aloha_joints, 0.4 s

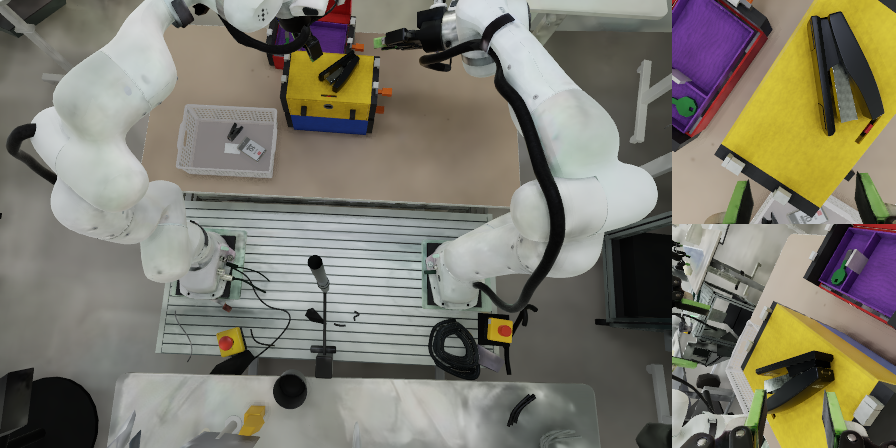R joints 28 -13 -14 -131 69 124 -44, 501 -115 289, 16 87 -47, 42 -49 -76, 40. L joints -77 -8 40 -104 3 108 18, 465 74 311, 9 -14 -99, -80 -60 1, 70. Camera -173 -29 1164, 22 1 -98, 4 -100 0
[-1.345, -0.144, 0.700, -1.821, 0.048, 1.884, 0.310, 0.86, 0.497, -0.230, -0.240, -2.279, 1.208, 2.168, -0.760, 0.49]

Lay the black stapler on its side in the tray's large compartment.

[-1.364, -0.005, 0.692, -1.702, -0.019, 1.864, 0.202, 0.85, 0.484, -0.166, -0.276, -2.218, 1.169, 2.106, -0.909, 0.48]
